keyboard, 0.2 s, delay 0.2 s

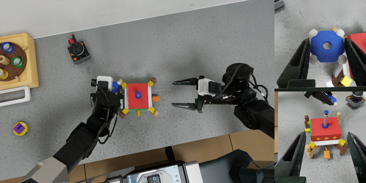R 123 675 134, -95 31 8, 8 0 100, 59. L -88 745 167, 10 66 75, 100 -5 -8, 50. Camera 902, 0 98 21, 100 0 0

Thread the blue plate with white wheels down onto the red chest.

L> d27 r11 s7 i4 e8 x42
